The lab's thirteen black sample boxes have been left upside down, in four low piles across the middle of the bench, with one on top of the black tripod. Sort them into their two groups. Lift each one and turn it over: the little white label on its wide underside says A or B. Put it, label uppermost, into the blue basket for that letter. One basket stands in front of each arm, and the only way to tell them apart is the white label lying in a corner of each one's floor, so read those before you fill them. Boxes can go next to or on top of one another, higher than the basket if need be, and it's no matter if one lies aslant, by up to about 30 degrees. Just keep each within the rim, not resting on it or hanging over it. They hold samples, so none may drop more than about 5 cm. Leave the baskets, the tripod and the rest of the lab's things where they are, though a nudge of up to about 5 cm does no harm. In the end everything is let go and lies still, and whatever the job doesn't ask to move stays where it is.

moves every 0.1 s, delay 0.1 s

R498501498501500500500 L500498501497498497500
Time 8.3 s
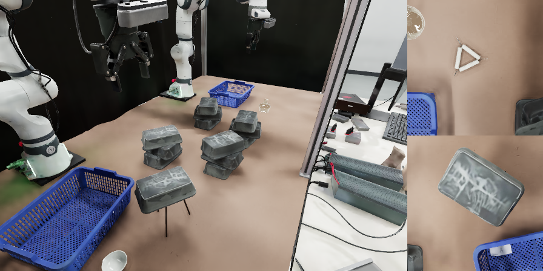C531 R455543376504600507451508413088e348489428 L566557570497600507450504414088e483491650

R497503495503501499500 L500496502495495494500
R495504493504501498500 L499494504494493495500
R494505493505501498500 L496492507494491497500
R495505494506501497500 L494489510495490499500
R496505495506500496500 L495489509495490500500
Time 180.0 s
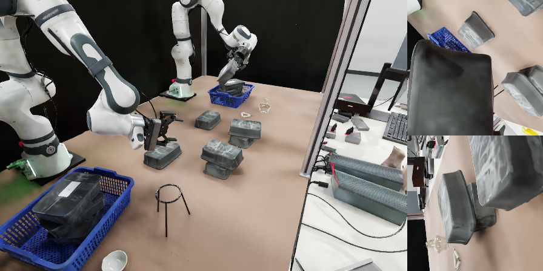C531 R476616452580537547468593481088e361493432 L542579585450535420568572489048e480489664

R509508492502502498500 L521501540504501511490
R510507492502501498500 L522503539504502510490
R510507492502501498500 L523505539504502511490
R510507492502502498500 L523505540504502511490
R510506493502502498500 L523505539504502510490
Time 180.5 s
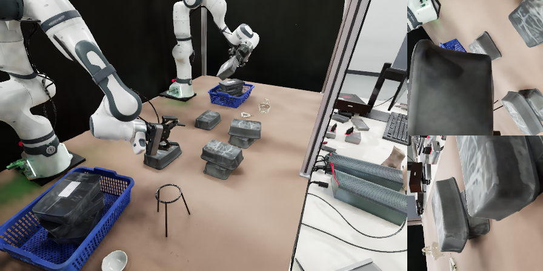C531 R478620450581537546468593481088e366495430 L544579601446534423559581494048e484489665

R510507493502502498500 L523505541504502510490
R510506493502501498500 L523505542505502510490
R510506492501501498500 L523505541505503510490
R510506492501502498500 L523506542505503510490
R510507492502502497500 L523506543506503510490
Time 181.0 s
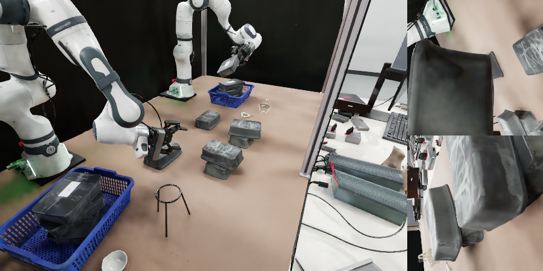C531 R480624449582537544467593482088e370497429 L548580618440533427548588500048e492492667

R509507493502502497500 L523507542506503510490
R509507493502501498500 L523507543506502510490
R510507492502501498500 L523507544506503510490
R510506492502502498500 L522507543506503509490
R517513490502503498500 L523508544506503509490
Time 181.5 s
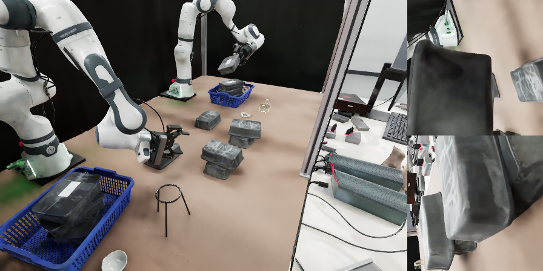C531 R483629446583537542467593483088e376501426 L552581637435532431535593509048e502497669

R523521488502504497500 L523509544507503509490
R526525488502504497500 L522510541506503509490
R533526494502503498500 L521517540506503508490
R539523500502502498500 L521524539506503508490
R536515504 L518523530504503506490
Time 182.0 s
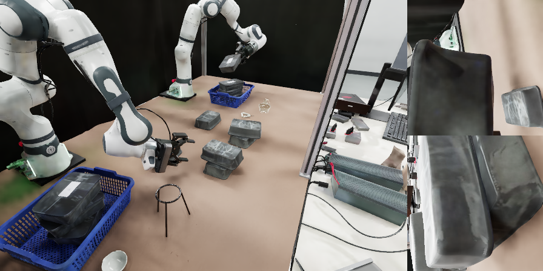C531 R492639444585536539467593484088e385508424 L556585652431531435526595518048e511502671

R536508509 L516528520502503505490
R533504511 L513531512501503503490
R530501511 L511532507500503502490
R522498508 L510525504
R519497507 L510524503
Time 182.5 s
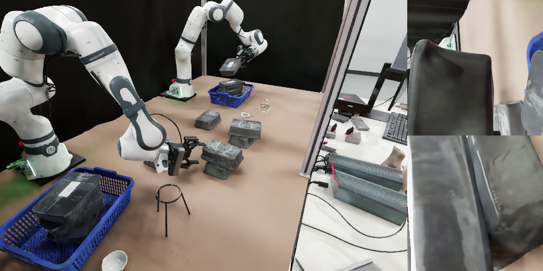C531 R501642447585535539468594484088e391514424 L558592656428529436520596521048e518507672

R517497505 L510522503498502497490
R516497505 L509522502498502497490
R515497505 L509521502498502497490
R514498505 L508521502498502497490
R514497505 L508521502498502496490
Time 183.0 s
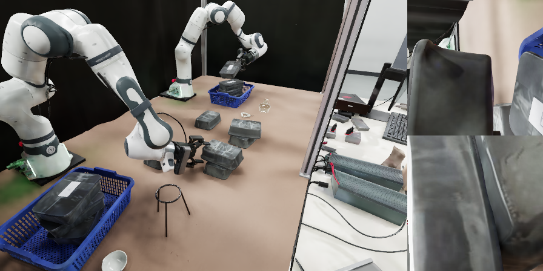C531 R506642449585535539469594484088e394517426 L558597657428529437519596521048e520510672

R513497505 L508521501498502496490
R513497504 L508520501498502497490
R510496503 L507517501498502497490
R508496502 L507514501498502497490
R505495501 L508512501498502497490
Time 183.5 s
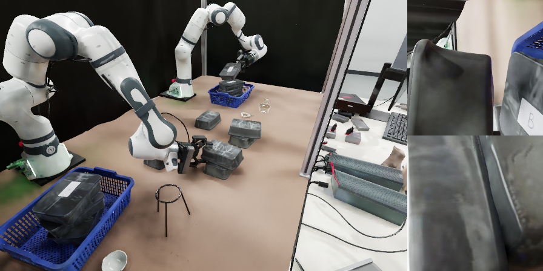C531 R508643450585535539469594483088e395518426 L558600657428529437519596521048e522511672

R504494500 L508511500498502496490
R504494500 L508511500498502496490
R504494500 L507510500499502497490
R503494500 L505507500
R502496499 L503504499
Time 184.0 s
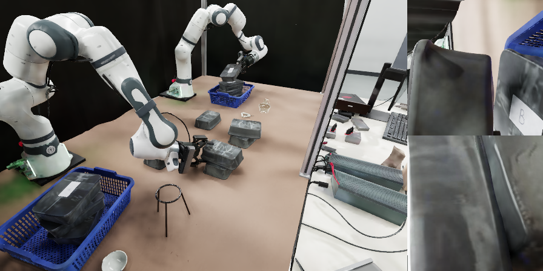C531 R509642451585535539469594484088e395518426 L560603657428530437523595520048e523512672

R501497498 L502501499
R500498498
R499499498 L500497499
L499497499
L499497499
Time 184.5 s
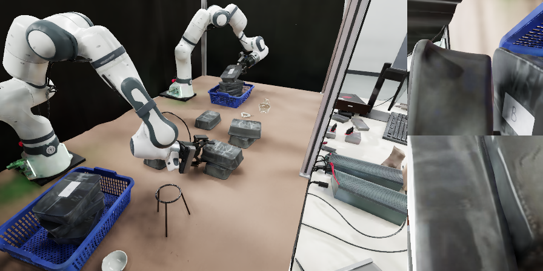C531 R510642450585535539469594486088e395518426 L560603657428531438523595520048e524513671

R498499502 L499497499
R498499502 L499497498
R498499501 L499497498
R498500501 L499497498
R498500500 L499497498
L499497498
L499498498
L499498498
L499498498
L499498499
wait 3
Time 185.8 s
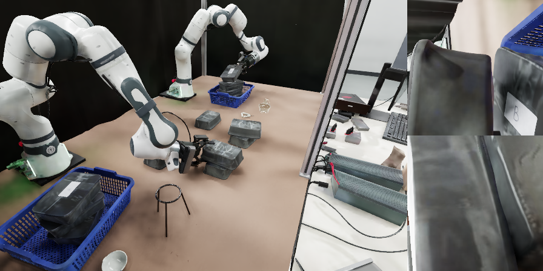C531 R510642450585535539468594486088e395518425 L560602657428530438523595519048e524513671

hold
hold
hold
hold
hold
R501492500500500500460 L502506500503500496519
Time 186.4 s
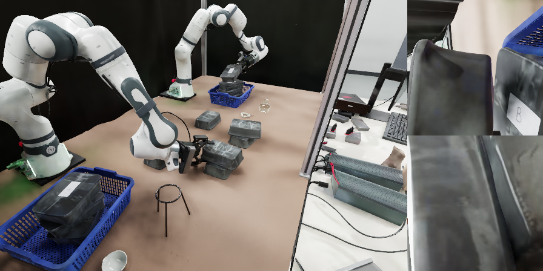C531 R509642451585535539468594486088e395518426 L560602657428530438523595519048e523512671

R501486501500500500460 L502510501507500492519
R502480501500500500460 L504515503510500489519
R501477502500500500460 L503517504512501487515
R500478502500500501460 L503517507514501486500
R498482503500500502460 L503517510515502486500
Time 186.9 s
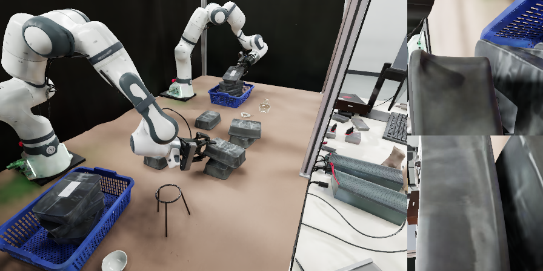C531 R511634450586533539471594485053e392515426 L563607657435546439535589529067e519509670

R496475504500500503460 L504508514512503491500
R496466504501500503460 L506500516509503495500
R496457505501500502460 L508496518506503498500
R498449507503501502460 L511492520506504499500
R498445508504501502460 L513487520505504500500
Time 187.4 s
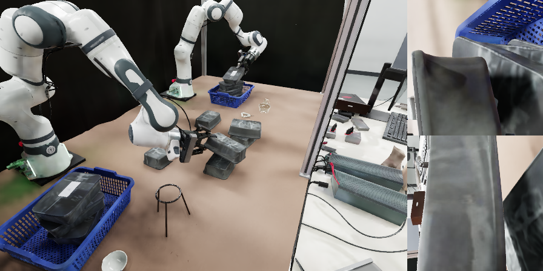C531 R511622450585535539468594487050e385508428 L566606660439553441541585534067e515505669

R498446509505501503490 L514482520505504501500
R499451512510501505490 L513465519504504501500
R500456514514502507490 L511451518504504501500
R501466515515503507490 L507449507504502501500
R502474513514503507490 L503452495505500501500
